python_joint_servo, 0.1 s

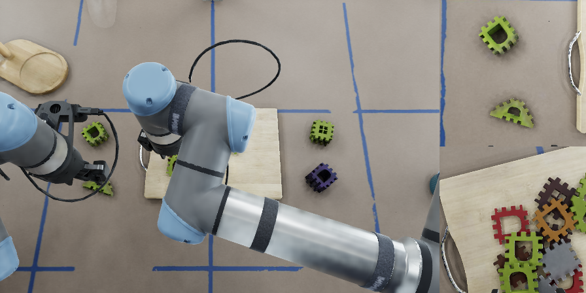R joints 27 -28 70 -93 107 86, 439 71 84, -1 -2 -100, -27 -96 3, 62. L joints -33 -107 -113 -92 -112 -66, 380 262 116, 0 0 -100, -1 -100 0, 61. Camera 195 -17 815, 35 -1 -94, -1 -100 1
right.servo_j([0.466, -0.497, 1.228, -1.621, 1.873, 1.494])
right.gripper.move(0.062)
left.servo_j([-0.583, -1.871, -1.978, -1.602, -1.958, -1.145])
left.gripper.move(0.061)

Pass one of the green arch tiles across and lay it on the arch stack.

right.servo_j([0.477, -0.473, 1.145, -1.592, 1.881, 1.476])
right.gripper.move(0.061)
